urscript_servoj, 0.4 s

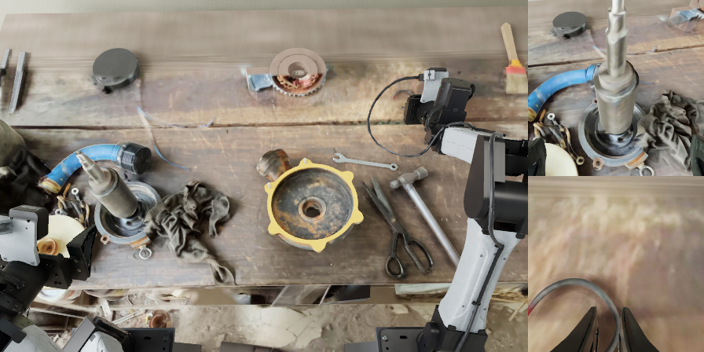R joints -8 133 80 17 -8 -5, 587 -369 13, 81 2 -58, 3 -100 -1, 16. L joints 59 35 53 -74 53 50, 177 342 258, 86 -13 -50, -15 -99 1, 90. Camera -3 9 870, 40 1 -92, 0 -100 -2
servoj([-0.1409, 2.3177, 1.3897, 0.3028, -0.1351, -0.0918]) # right
rq_move(213) # right
servoj([1.0268, 0.6182, 0.9164, -1.2836, 0.9304, 0.8676]) # left
rq_move(21) # left

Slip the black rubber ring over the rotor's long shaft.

servoj([-0.1450, 2.3269, 1.3833, 0.2929, -0.1222, -0.0879]) # right
rq_move(236) # right
servoj([1.0368, 0.6222, 0.9215, -1.2945, 0.9463, 0.8765]) # left
